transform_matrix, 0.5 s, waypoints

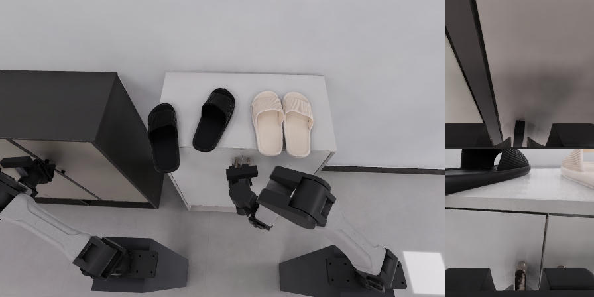R 334 17 -112, 97 18 -17, 18 -98 0, 14. L 348 758 -206, 92 6 -38, 8 -100 3, 20. Camera -33 37 736, 46 3 -89, 4 -100 -1
right matrix: 0.170 0.177 0.969 0.334 0.026 -0.984 0.175 0.017 0.985 -0.005 -0.172 -0.112; gripper: 0.014
left matrix: 0.378 0.084 0.922 0.348 0.063 -0.996 0.065 0.758 0.924 0.034 -0.381 -0.206; gripper: 0.020

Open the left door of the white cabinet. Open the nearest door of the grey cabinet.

right matrix: 0.223 0.238 0.945 0.319 0.066 -0.971 0.229 0.018 0.973 0.012 -0.232 -0.122; gripper: 0.000
left matrix: 0.357 0.205 0.911 0.326 0.058 -0.979 0.197 0.767 0.932 -0.017 -0.361 -0.200; gripper: 0.000
